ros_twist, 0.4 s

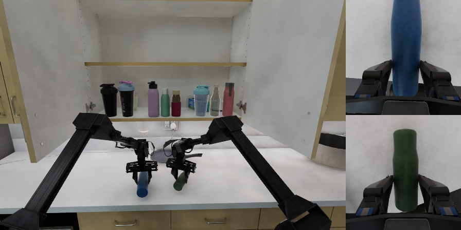R 547 -92 57, 22 -12 -97, -45 -89 1, 47. L 533 106 64, 17 0 -99, 3 -100 1, 51. Camera -286 13 627, 96 -7 -25, -7 -100 0

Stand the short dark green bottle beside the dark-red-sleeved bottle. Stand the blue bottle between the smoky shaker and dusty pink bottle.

right_twist: {linear: {x: 0.054, y: -0.035, z: 0.169}, angular: {x: 0.21, y: -0.50, z: 0.39}}
right_gripper: {position: 0.027}
left_twist: {linear: {x: 0.037, y: 0.011, z: 0.174}, angular: {x: -0.17, y: -0.54, z: -0.15}}
left_gripper: {position: 0.034}
